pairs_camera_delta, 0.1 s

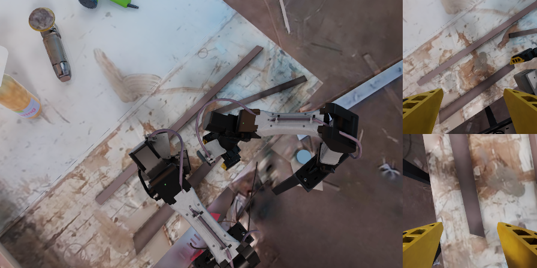R 50 72 1208, -34 52 79, -61 -76 23, 75. L -109 78 1045, -9 -17 98, 98 -21 5, 86. Camera 1276, 0 -26 -97

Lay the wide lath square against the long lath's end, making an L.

R: position x=-27 y=+28 z=+13 rotation rx=-0.9 ry=-5.6 rz=-9.7 grip=-1 | L: position x=-18 y=+34 z=-56 rotation rx=+2.2 ry=-5.9 rz=-17.9 grip=+7
